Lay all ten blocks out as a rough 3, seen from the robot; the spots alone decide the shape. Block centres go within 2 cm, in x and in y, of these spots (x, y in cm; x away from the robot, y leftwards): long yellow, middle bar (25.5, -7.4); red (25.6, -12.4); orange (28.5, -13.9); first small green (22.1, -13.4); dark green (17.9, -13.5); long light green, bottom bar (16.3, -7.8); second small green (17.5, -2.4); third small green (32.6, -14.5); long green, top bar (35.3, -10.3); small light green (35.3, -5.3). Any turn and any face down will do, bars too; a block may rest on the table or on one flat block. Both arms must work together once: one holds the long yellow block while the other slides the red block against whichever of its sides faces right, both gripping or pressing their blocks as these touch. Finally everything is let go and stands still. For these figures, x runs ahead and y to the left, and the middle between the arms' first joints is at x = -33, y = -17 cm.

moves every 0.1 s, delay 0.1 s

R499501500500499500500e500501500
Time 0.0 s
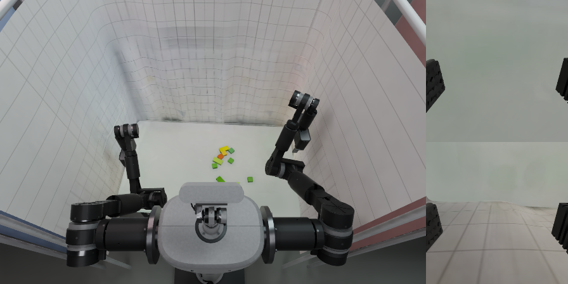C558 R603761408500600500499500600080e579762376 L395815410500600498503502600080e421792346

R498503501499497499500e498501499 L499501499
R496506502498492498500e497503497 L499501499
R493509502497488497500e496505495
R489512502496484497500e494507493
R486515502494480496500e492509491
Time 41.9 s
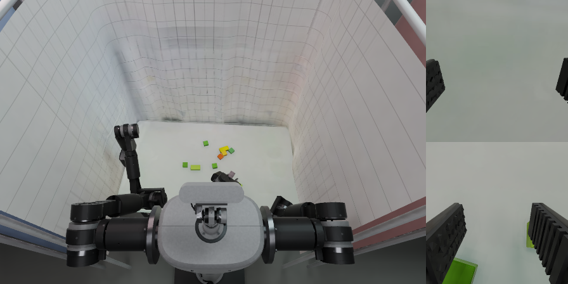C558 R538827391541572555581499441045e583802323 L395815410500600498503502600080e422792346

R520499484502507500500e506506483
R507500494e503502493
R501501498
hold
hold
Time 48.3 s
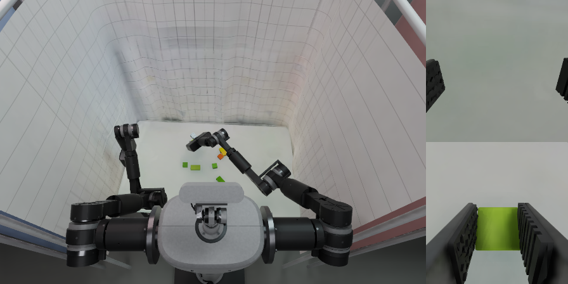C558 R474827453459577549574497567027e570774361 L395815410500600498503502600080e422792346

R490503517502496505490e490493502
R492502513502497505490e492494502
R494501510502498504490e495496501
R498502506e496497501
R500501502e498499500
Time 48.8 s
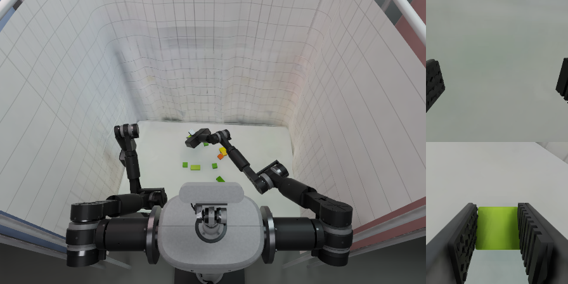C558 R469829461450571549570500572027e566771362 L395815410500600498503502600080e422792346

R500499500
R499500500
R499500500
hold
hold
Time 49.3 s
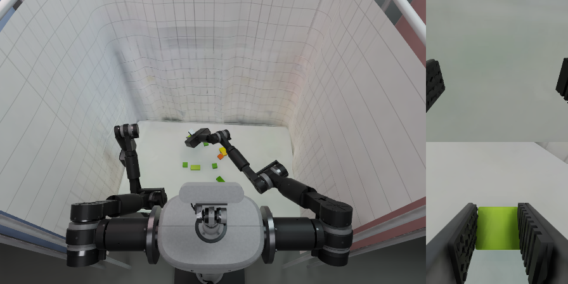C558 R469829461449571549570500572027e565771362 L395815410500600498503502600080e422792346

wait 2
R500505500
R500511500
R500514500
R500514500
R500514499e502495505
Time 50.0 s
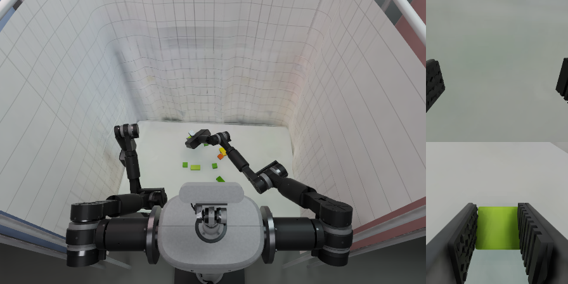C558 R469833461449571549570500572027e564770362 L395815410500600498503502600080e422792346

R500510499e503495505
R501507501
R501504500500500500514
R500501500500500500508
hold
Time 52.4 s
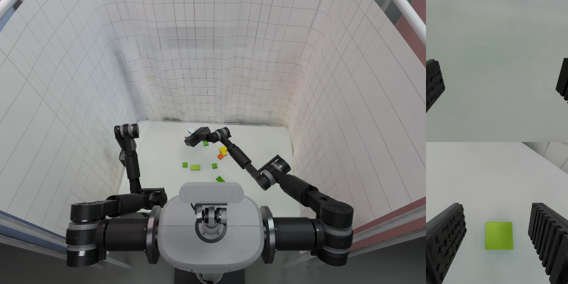C558 R469826461449571549569500572045e569769365 L395815410500600498503502600080e422792346

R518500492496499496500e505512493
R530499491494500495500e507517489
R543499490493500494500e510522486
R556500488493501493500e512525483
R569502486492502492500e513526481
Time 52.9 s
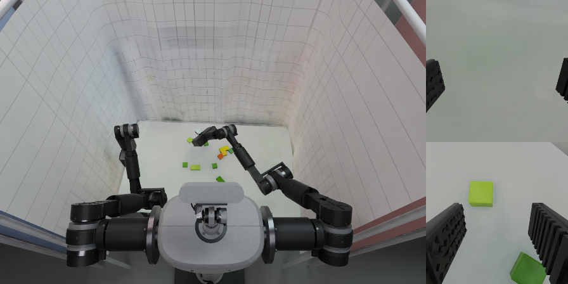C558 R487825456457581540568500573045e572777360 L395815410500600498503502600080e422792346

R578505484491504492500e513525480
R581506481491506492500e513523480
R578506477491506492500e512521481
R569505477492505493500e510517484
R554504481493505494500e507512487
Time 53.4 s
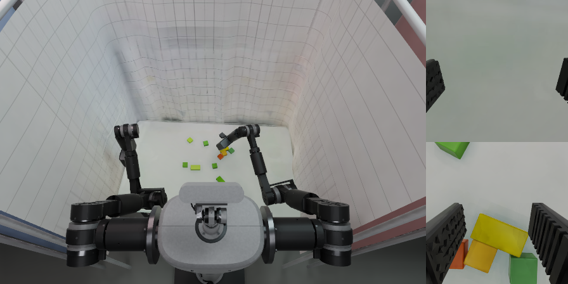C558 R524826447472591529573500569045e578787352 L395815410500600498503502600080e422792346

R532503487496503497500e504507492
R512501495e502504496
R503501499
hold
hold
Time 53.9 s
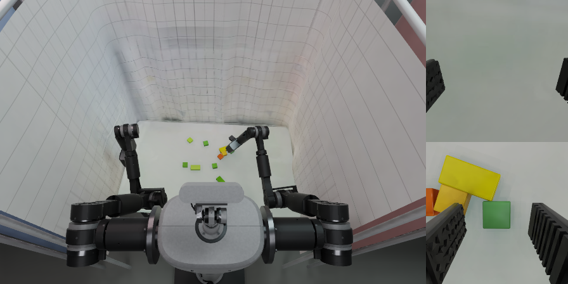C558 R535827443477594526575500566045e580790348 L395815410500600498503502600080e422792346

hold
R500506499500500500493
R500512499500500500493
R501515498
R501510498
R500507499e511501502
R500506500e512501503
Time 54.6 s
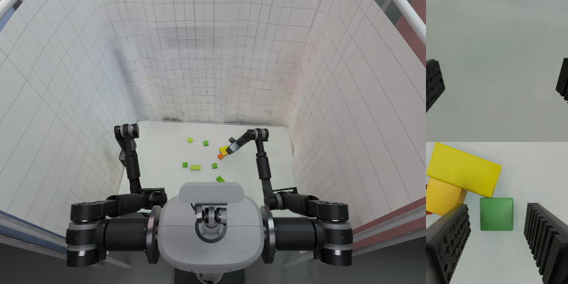C558 R535832442477594526575501566039e581792347 L395815410500600498503502600080e422792346

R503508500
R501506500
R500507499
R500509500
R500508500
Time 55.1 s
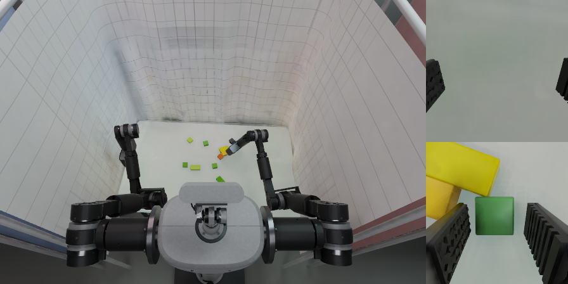C558 R536835442477594526575500566039e584792347 L395815410500600498503502600080e422792346

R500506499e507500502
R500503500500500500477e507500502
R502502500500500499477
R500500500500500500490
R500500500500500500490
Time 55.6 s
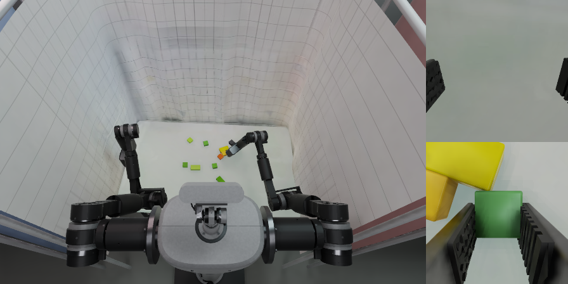C558 R536838442477594525575500566027e585793347 L395815410500600498503502600080e422792346

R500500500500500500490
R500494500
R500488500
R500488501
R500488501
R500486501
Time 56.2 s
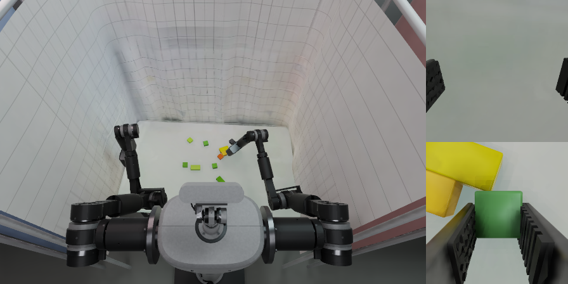C558 R536834442477594525575500566027e585792348 L395815410500600498503502600080e422792346

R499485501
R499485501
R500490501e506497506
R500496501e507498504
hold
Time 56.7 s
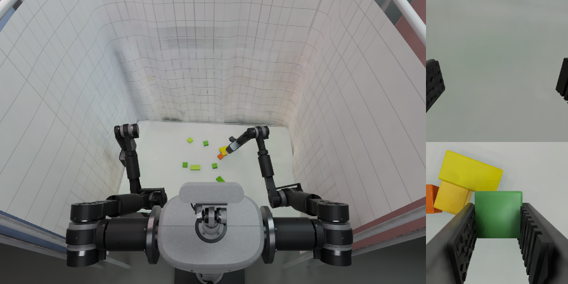C558 R536828442477594525575501566027e585791350 L395815410500600498503502600080e422792346

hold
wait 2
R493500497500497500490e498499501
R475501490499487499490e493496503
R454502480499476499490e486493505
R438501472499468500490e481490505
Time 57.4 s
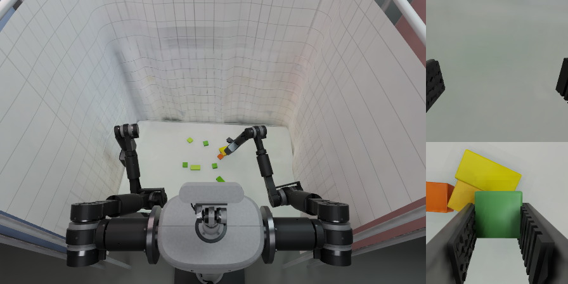C558 R529829439475594522566500576027e585789351 L395815410500600498503502600080e422792346

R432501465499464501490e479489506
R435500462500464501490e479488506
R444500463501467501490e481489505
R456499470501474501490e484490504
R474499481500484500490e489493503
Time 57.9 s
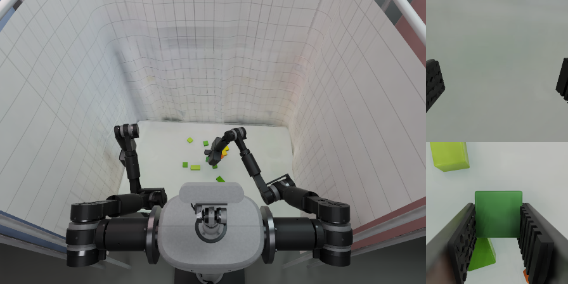C558 R499830420466594502509501600027e576784353 L395815410500600498503502600080e422792346

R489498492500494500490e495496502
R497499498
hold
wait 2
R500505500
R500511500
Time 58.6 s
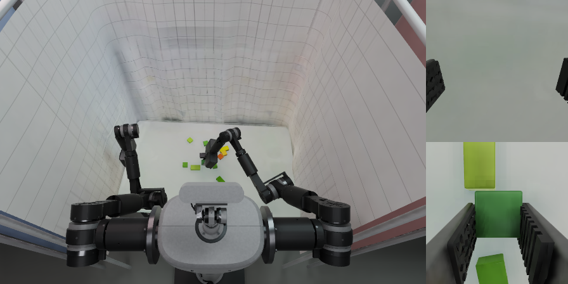C558 R494829417466594500499500600027e573783354 L395815410500600498503502600080e422792346

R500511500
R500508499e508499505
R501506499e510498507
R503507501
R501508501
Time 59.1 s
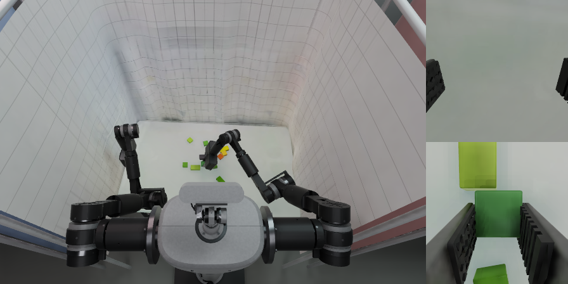C558 R494834417465594499499500600027e576783355 L395815410500600498503502600080e422792346

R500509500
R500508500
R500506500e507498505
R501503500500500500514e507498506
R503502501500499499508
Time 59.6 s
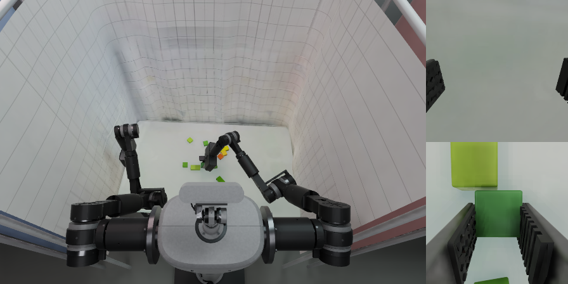C558 R493837416465594499499501600030e577783355 L395815410500600498503502600080e422792346

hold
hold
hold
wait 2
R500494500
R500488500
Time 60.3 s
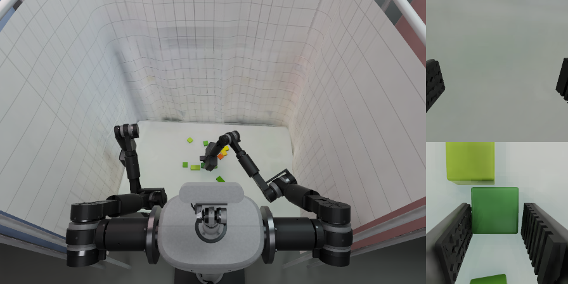C558 R494837417466594499498501600035e578783356 L395815410500600498503502600080e422792346

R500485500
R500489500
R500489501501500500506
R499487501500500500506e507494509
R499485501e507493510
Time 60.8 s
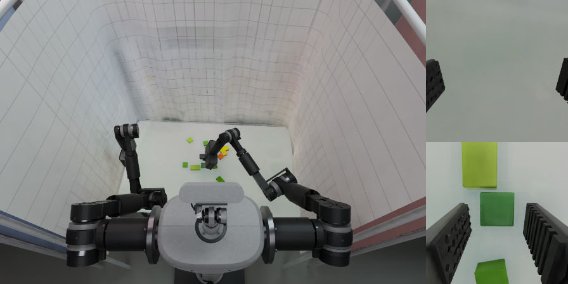C558 R493831416465594499498501600039e578782357 L395815410500600498503502600080e422792346

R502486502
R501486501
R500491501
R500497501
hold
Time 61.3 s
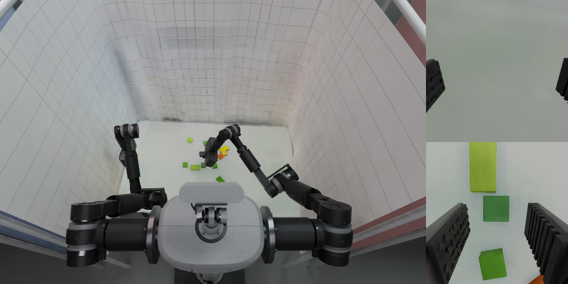C558 R494825417466594499498501600040e579779361 L395815410500600498503502600080e422792346

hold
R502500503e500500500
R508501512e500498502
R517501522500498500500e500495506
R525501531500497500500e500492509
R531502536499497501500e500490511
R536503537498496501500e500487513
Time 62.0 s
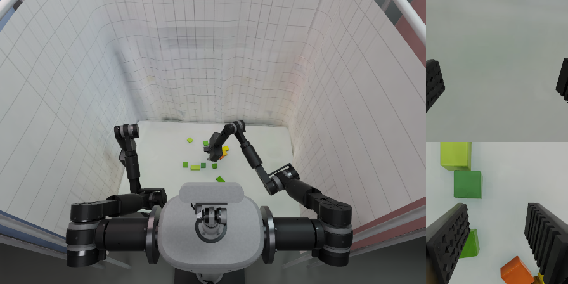C558 R501826427466594497494500600040e579777363 L395815410500600498503502600080e422792346

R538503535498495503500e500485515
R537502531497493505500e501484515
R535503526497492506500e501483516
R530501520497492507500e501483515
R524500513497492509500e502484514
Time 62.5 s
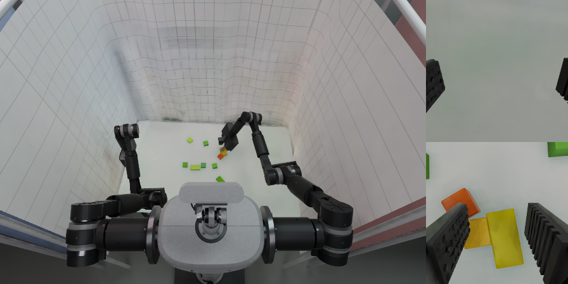C558 R520828443460591489479503598040e579769371 L395815410500600498503502600080e422792346

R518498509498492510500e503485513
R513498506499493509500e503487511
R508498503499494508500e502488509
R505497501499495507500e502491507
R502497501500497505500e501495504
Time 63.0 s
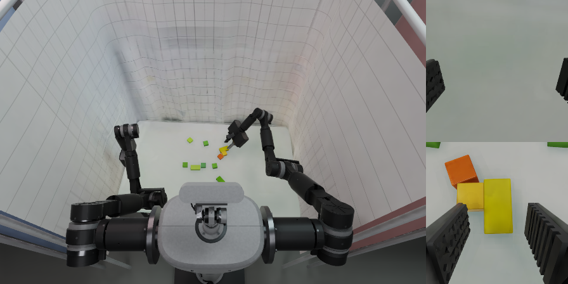C558 R528828446448583479464501593040e580763376 L395815410500600498503502600080e422792346

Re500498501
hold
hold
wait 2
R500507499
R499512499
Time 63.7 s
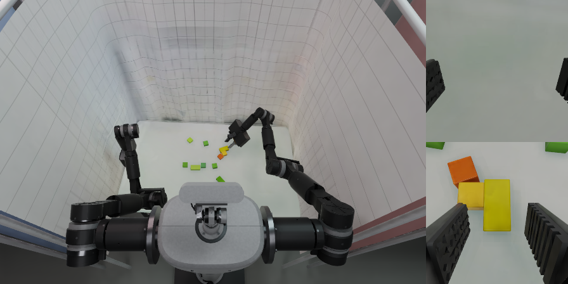C558 R528827447447582479463500593040e580761377 L395815410500600498503502600080e422792346

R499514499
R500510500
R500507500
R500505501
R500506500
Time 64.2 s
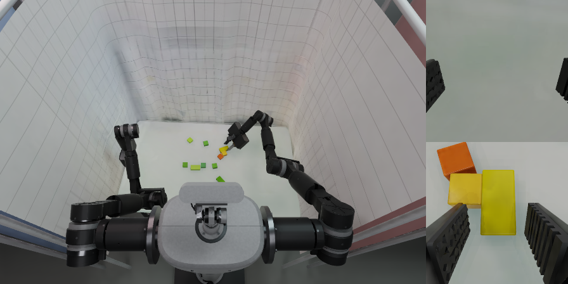C558 R528833446447582479463500593040e581761378 L395815410500600498503502600080e422792346

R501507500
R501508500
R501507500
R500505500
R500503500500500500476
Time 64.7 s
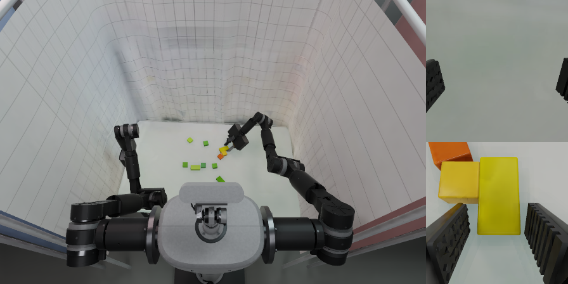C558 R528837446447582479463500593040e581760379 L395815410500600498503502600080e422792346

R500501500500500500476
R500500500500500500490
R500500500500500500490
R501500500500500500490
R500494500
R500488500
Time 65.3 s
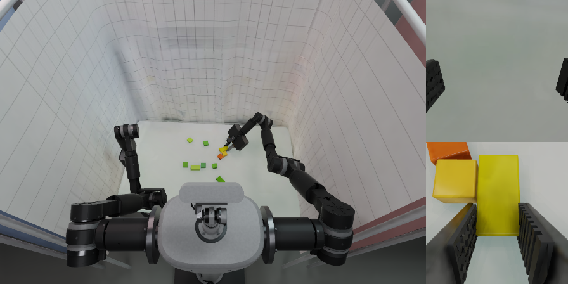C558 R528837446447582479463500593027e582759379 L395815410500600498503502600080e422792346

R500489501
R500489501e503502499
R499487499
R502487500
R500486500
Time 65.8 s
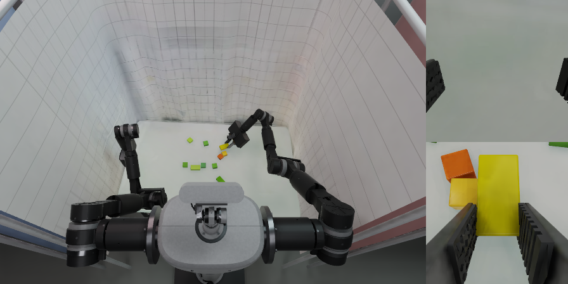C558 R528829447446582479463499593027e582761378 L395815410500600498503502600080e422792346

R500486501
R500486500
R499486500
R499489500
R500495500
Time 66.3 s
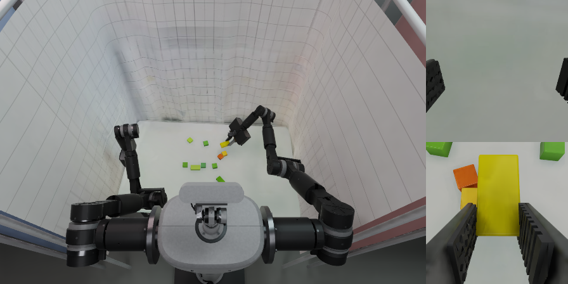C558 R529822447447582479463499593027e581762377 L395815410500600498503502600080e422792346

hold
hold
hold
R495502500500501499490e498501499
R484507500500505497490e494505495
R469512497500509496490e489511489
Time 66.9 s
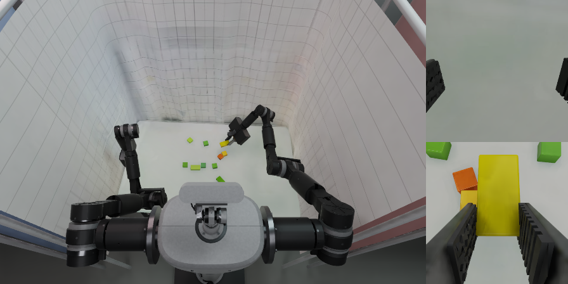C558 R527822447447583480465500594027e580762376 L395815410500600498503502600080e422792346

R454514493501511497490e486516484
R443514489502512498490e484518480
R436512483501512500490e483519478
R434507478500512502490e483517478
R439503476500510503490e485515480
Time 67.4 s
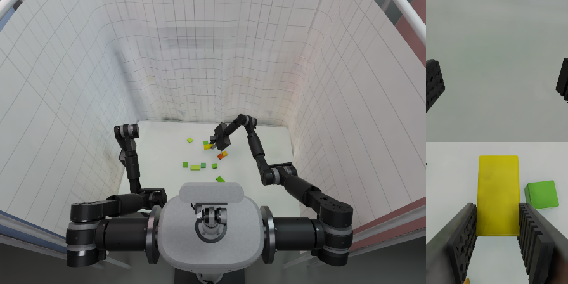C558 R500828443446584494489500599027e574769368 L395815410500600498503502600080e422792346

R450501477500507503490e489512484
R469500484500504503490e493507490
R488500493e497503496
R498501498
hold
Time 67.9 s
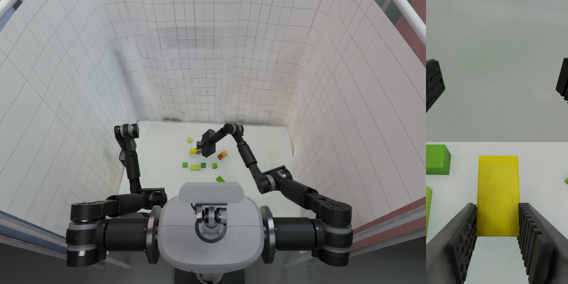C558 R483828435443582499498499600027e570774362 L395815410500600498503502600080e422792346

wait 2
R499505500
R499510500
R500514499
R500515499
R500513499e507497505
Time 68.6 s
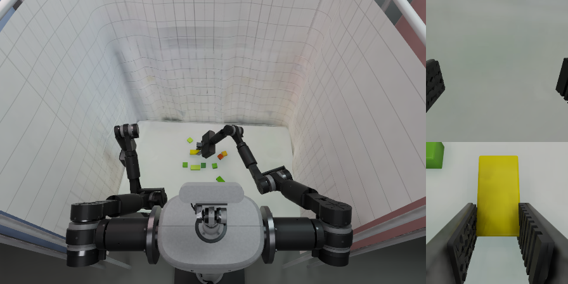C558 R483833436443582500499499600027e570774362 L395815410500600498503502600080e422792346

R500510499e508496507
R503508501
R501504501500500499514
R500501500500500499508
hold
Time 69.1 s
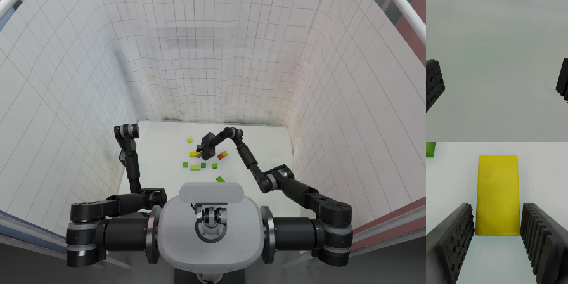C558 R483837435443582499499500600035e571774363 L395815410500600498503502600080e422792346

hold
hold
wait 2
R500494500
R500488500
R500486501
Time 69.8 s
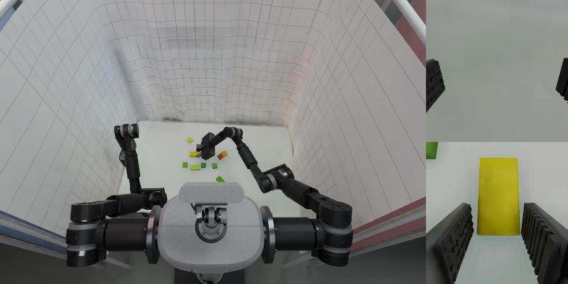C558 R483835435443582499499500600035e572774363 L395815410500600498503502600080e422792346

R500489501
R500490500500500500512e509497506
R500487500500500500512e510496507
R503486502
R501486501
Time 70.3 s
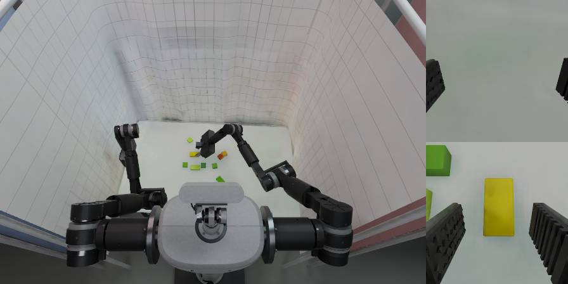C558 R482829435443582499499500600047e574773365 L395815410500600498503502600080e422792346

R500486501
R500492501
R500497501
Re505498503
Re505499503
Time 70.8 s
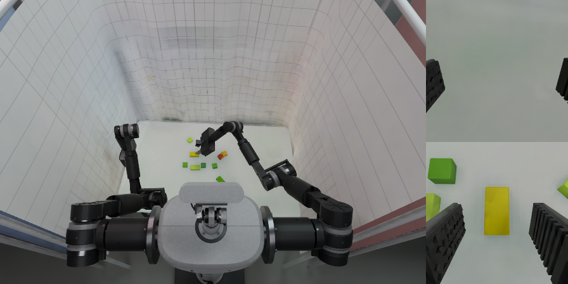C558 R482824435443582499499500600047e574772366 L395815410500600498503502600080e422792346

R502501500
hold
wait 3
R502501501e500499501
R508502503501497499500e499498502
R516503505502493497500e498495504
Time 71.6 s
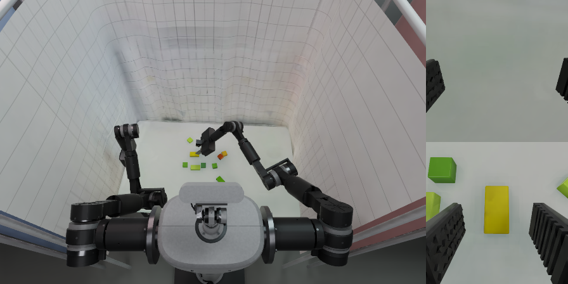C558 R483824435443582499497499600047e575771367 L395815410500600498503502600080e422792346

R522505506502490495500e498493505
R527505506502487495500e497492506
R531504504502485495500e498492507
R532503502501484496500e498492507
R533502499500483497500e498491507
